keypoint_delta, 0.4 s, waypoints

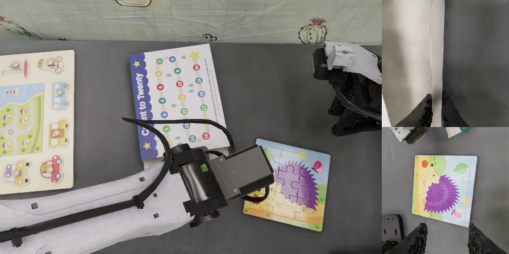R 221 464 153, -40 87 -30, 16 39 91, 38. L -1 601 96, -5 95 31, 16 31 -94, 12. Camera 620, 0 96 29, 100 0 0

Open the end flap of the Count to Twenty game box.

R500500500501502504499498496 L500503501500501496502506488
